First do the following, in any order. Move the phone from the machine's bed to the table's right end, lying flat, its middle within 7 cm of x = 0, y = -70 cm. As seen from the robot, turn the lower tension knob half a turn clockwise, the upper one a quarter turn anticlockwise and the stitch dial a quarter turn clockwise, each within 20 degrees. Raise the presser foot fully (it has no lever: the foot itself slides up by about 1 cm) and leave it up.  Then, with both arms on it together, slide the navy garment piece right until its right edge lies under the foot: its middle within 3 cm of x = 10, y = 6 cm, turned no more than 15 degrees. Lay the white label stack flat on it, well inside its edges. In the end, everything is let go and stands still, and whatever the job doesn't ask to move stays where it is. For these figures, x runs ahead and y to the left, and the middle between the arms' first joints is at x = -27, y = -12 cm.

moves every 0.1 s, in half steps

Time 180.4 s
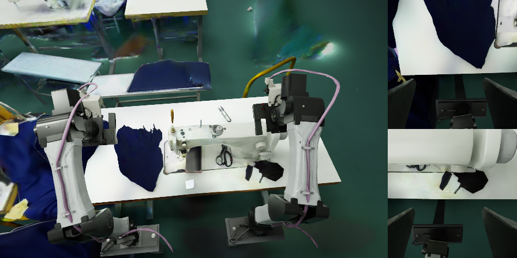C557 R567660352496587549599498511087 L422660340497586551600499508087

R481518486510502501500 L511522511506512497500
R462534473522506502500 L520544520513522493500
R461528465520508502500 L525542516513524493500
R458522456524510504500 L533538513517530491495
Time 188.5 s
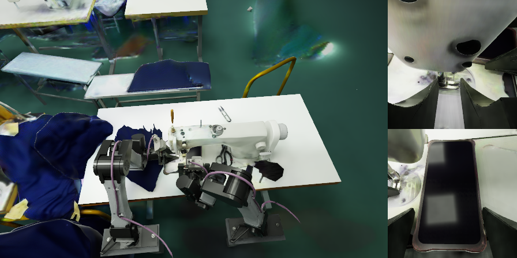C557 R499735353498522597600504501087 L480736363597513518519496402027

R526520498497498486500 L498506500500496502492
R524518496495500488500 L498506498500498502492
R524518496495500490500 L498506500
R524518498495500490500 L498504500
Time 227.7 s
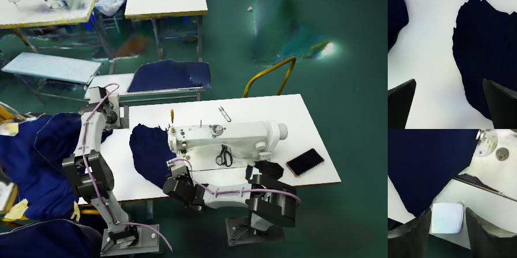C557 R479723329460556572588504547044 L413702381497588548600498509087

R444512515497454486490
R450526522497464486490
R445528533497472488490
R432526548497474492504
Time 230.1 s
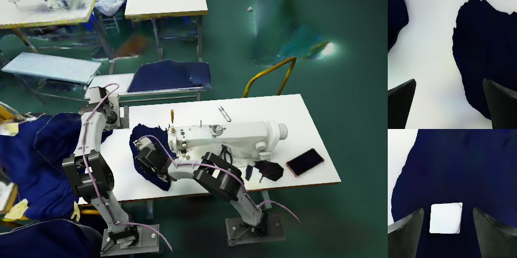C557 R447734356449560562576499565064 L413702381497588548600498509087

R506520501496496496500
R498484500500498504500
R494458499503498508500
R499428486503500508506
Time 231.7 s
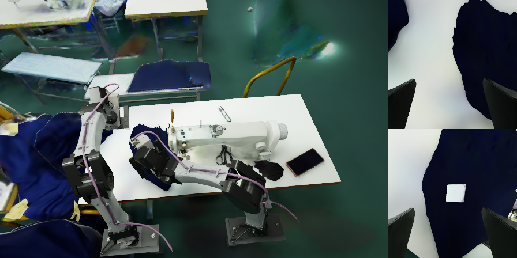C557 R451708344446558561575500566087 L413702381497588548600498509087

R507488493
R504492496
hold
hold
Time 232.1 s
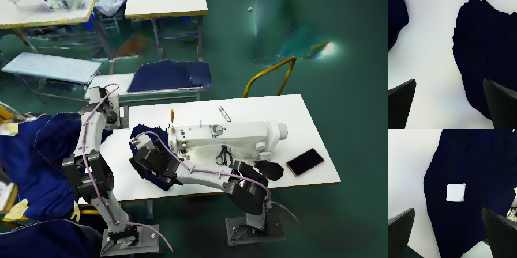C557 R451706344446557562576500565087 L413702381497588548600498509087

R500504498
hold
hold
hold
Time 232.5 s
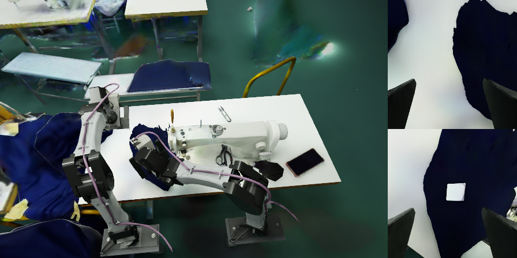C557 R451706344446557562576500565087 L413702381497588548600498509087

hold
hold
hold
hold
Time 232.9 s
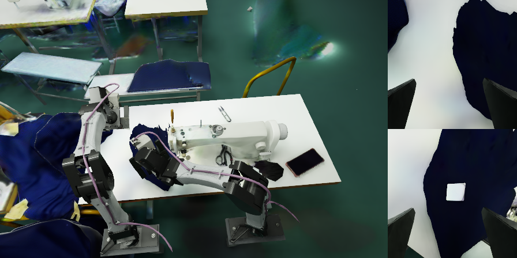C557 R451706344446557562576500565087 L413702381497588548600498509087

hold
hold
hold
hold
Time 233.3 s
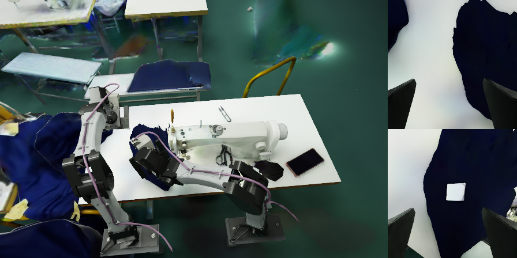C557 R451706344446557562576500565087 L413702381497588548600498509087

done
